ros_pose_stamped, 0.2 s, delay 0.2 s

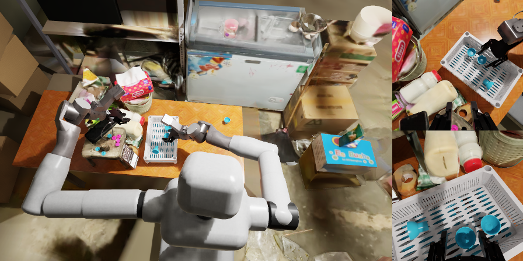R 440 214 88, 25 66 -71, 93 -37 -2, 51. L 412 385 304, 40 -42 -82, -72 -69 0, 29. Camera -125 30 1257, 46 2 -89, 7 -100 1
right_pose: {position: {x: 0.4404, y: 0.2144, z: 0.0882}, orientation: {x: -0.767, y: -0.517, z: -0.310, w: 0.219}}
right_gripper: {position: 0.0508}
left_pose: {position: {x: 0.4125, y: 0.3851, z: 0.3035}, orientation: {x: 0.876, y: -0.375, z: 0.278, w: 0.119}}
left_gripper: {position: 0.0292}

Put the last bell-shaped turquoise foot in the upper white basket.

right_pose: {position: {x: 0.4455, y: 0.2083, z: 0.1211}, orientation: {x: -0.767, y: -0.516, z: -0.314, w: 0.217}}
right_gripper: {position: 0.0580}
left_pose: {position: {x: 0.4126, y: 0.3848, z: 0.3036}, orientation: {x: 0.876, y: -0.375, z: 0.278, w: 0.119}}
left_gripper: {position: 0.0297}
